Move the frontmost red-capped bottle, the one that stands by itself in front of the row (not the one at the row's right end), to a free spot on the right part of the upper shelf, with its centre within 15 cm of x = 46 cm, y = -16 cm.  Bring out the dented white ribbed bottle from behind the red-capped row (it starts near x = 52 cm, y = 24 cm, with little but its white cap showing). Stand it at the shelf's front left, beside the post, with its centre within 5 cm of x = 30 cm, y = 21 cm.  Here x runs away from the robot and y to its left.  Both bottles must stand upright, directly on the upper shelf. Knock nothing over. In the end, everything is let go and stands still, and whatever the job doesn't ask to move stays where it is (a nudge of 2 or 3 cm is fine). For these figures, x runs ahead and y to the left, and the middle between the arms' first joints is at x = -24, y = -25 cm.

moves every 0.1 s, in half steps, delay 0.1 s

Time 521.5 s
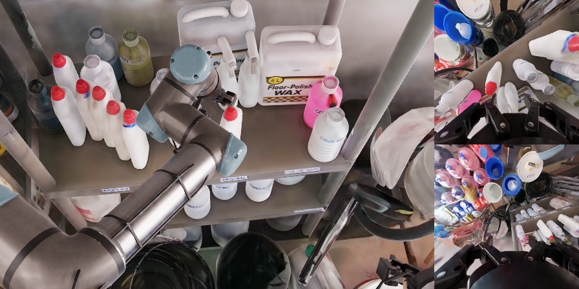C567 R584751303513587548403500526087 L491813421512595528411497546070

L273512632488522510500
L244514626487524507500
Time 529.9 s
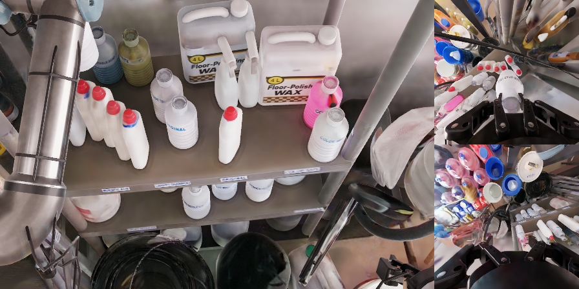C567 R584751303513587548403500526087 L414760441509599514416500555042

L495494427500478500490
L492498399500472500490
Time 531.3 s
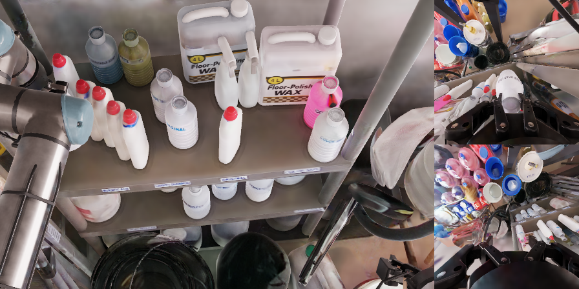C567 R584751303513587548403500526087 L409771394503599517402500517042

L500500496
hold
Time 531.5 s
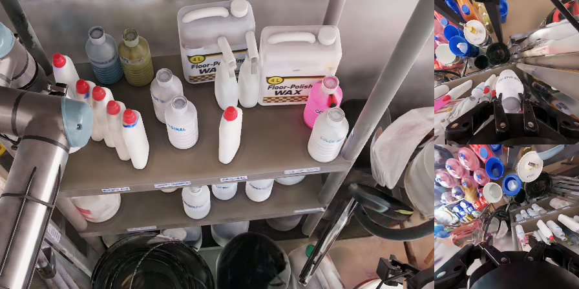C567 R584751303513587548403500526087 L409771393503599516401500517042

hold
L500512504
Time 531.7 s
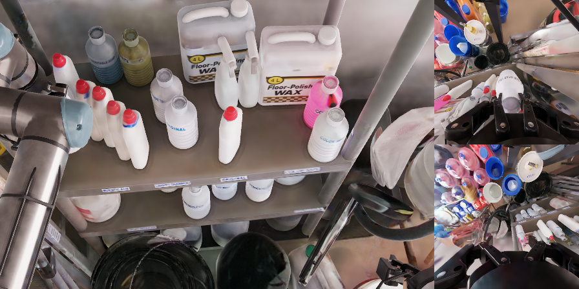C567 R584751303513587548403500526087 L409771393503599517401500516042

L502552517
L506608532
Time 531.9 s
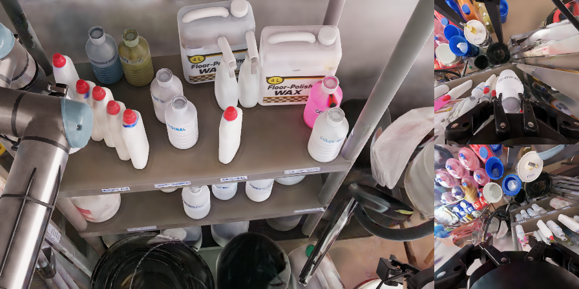C567 R584751303513587548403500526087 L409772393503599517401500516042

L507674542
L507730542
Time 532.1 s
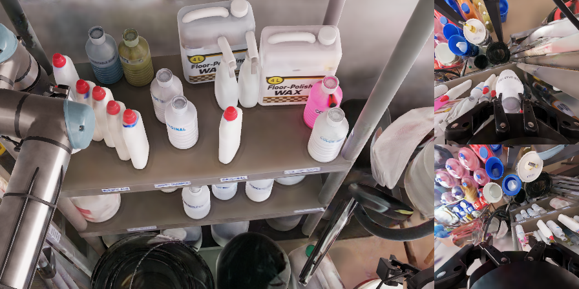C567 R584751303513587548403500526087 L409776395503599517401500516042

L506766532
L503716520
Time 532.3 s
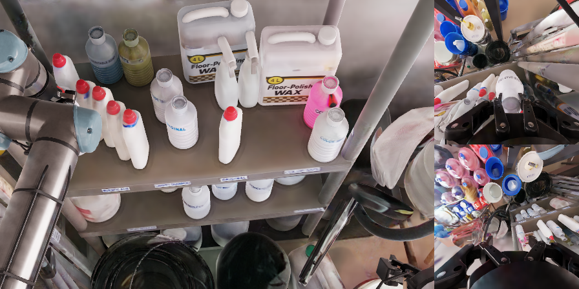C567 R584751303513587548403500526087 L410789398503599517401500516042

L501718503
L498706487
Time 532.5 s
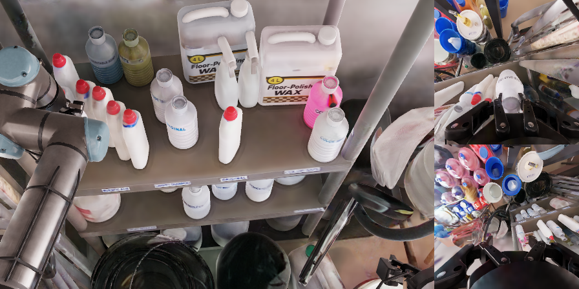C567 R584751303513587548403500526087 L410804399503599517401500516042

L495694479
L496660478
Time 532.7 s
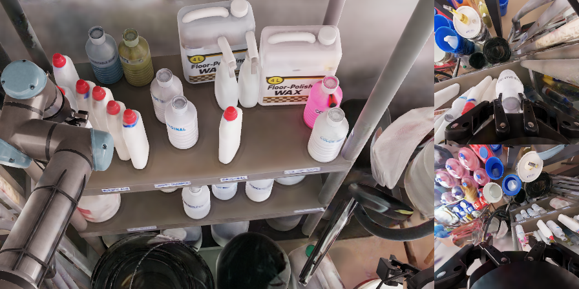C567 R584751303513587548403500526087 L410816399503599517401500516042

L496610482
L498566487
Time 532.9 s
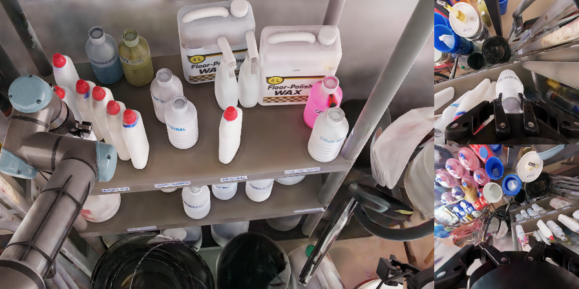C567 R584751303513587548403500526087 L410826397503599517401500516042

L499536493
L499518497
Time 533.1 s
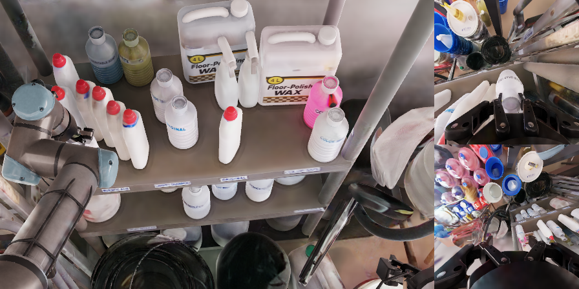C567 R584751303513587548403500526087 L410831396503599517401500516042

L498508499
hold
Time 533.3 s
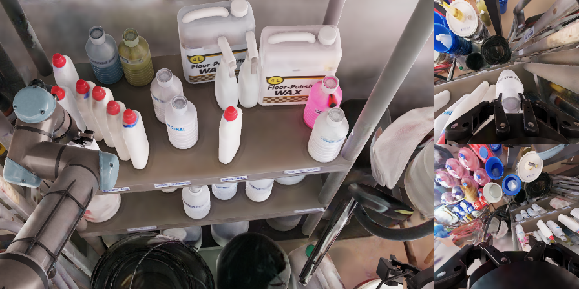C567 R584751303513587548403500526087 L410833396503599517401500516042

hold
L499494502
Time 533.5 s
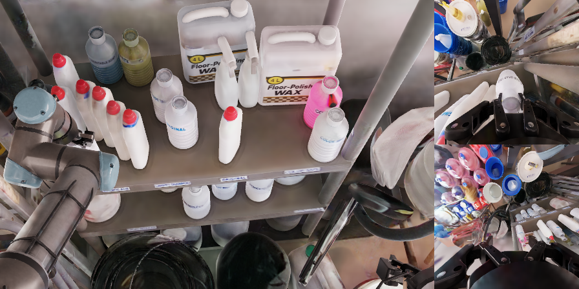C567 R584751303513587548403500526087 L410833396503599517401500516042

L499494502
L499502502
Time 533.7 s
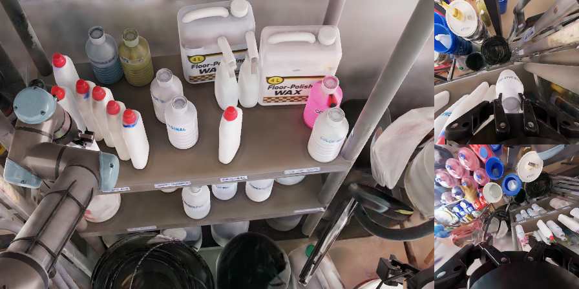C567 R584751303513587548403500526087 L410834396503599516401500516042

L501508503
L501514503
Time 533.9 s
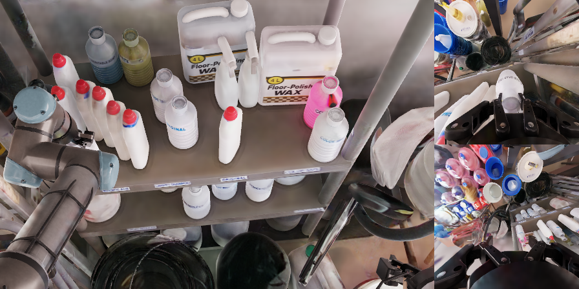C567 R584751303513587548403500526087 L409833396503599516401500516042

L502518501
L500518500
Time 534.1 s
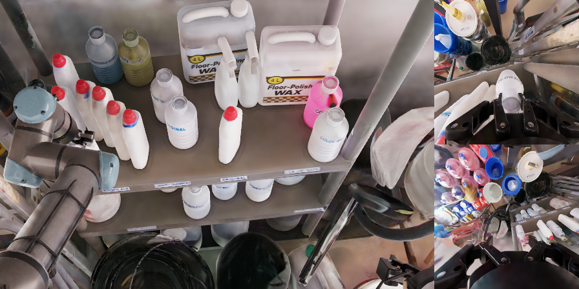C567 R584751303513587548403500526087 L409834396503599517401500516042

L501518498
L501514498500500500528
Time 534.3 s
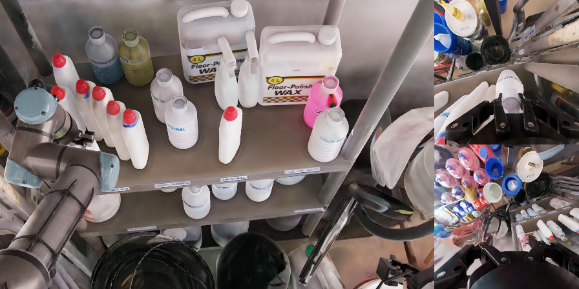C567 R584751303513587548403500526087 L409835396503599517401500516042

L501512498500500500528
L501508498500500500528
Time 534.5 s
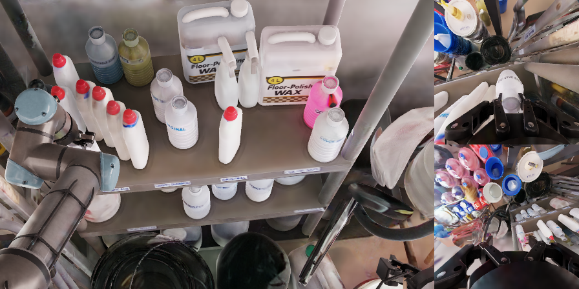C567 R584751303513587548403500526087 L409836396503599517401500516042

L501506498500500500528
L501484498500500500525
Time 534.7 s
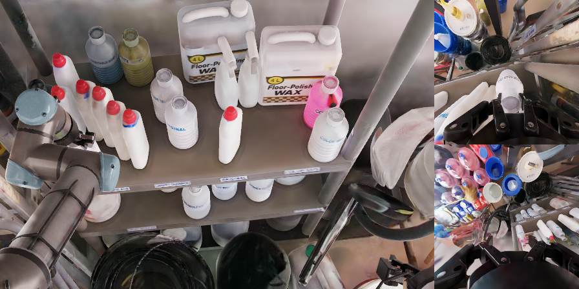C567 R584751303513587548403500526087 L410836397503599517401500516052

L500466496500500500510
L504422488
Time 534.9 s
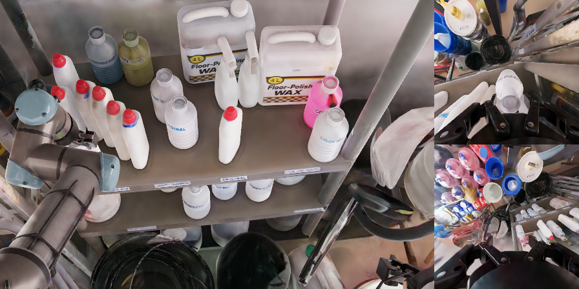C567 R584751303513587548403500526087 L409836396503599517401500516069

L507382483
L510372476500500500518
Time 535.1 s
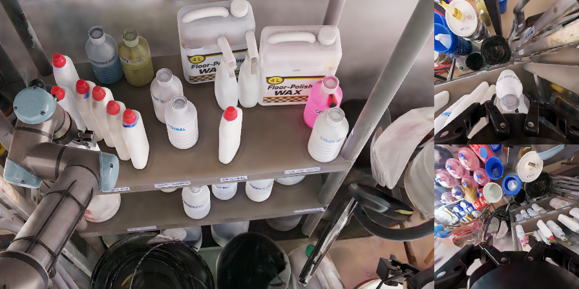C567 R584751303513587548403500526087 L409832396503599517401500516069

L511372470500500500518
L509406475500500500518
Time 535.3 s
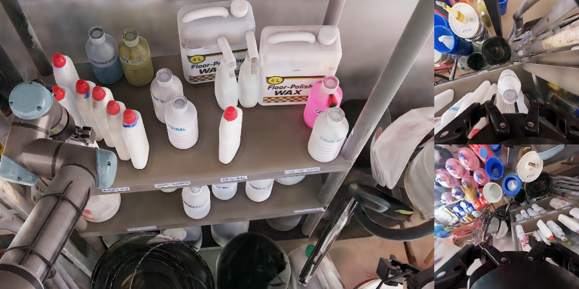C567 R584751303513587548403500526087 L410824395503599517401500516069

L508438481500500500518
L504464488500500500507
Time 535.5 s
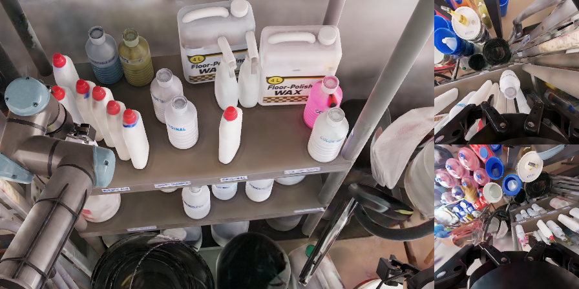C567 R584751303513587548403500526087 L411818393503599517401500516084

L503482495
L501490498
